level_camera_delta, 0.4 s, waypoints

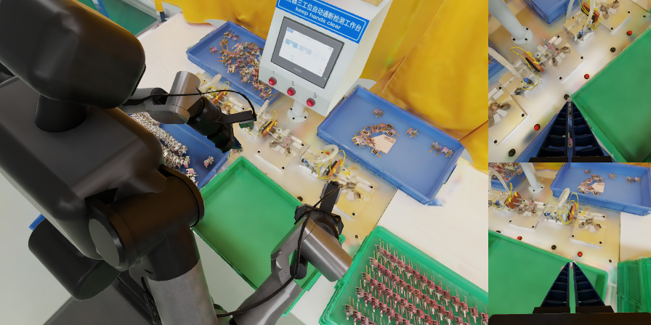R 211 847 327, 24 78 58, 93 0 -37, 6. L -19 849 557, 53 85 7, 14 0 -99, 4. Camera 959, 0 86 50, 100 0 0

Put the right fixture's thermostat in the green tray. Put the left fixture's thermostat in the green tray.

R453523452499498501494 L511507395500519500496
